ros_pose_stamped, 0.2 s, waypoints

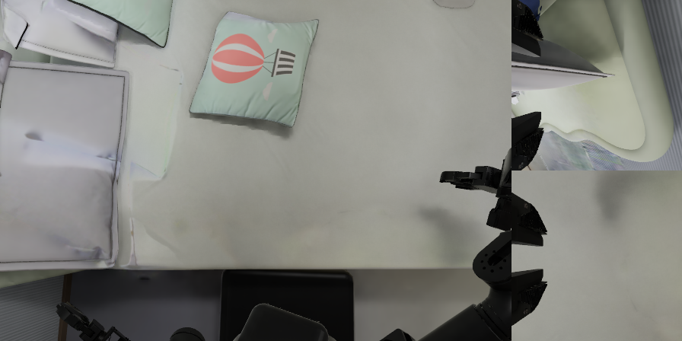R 453 -481 226, 9 35 -93, 22 90 36, 28. L 47 720 184, 65 72 25, 10 -40 91, 65. Camera 304 1 1337, 16 9 -98, 2 -100 -8
right_pose: {position: {x: 0.4528, y: -0.4811, z: 0.2264}, orientation: {x: 0.119, y: 0.976, z: 0.183, w: 0.024}}
right_gripper: {position: 0.0280}
left_pose: {position: {x: 0.0470, y: 0.7200, z: 0.1844}, orientation: {x: 0.314, y: 0.527, z: 0.775, w: 0.152}}
left_gripper: {position: 0.0653}

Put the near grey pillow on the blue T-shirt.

right_pose: {position: {x: 0.4529, y: -0.4811, z: 0.2262}, orientation: {x: 0.118, y: 0.976, z: 0.183, w: 0.024}}
right_gripper: {position: 0.0284}
left_pose: {position: {x: 0.0433, y: 0.7065, z: 0.1855}, orientation: {x: 0.322, y: 0.531, z: 0.769, w: 0.152}}
left_gripper: {position: 0.0660}
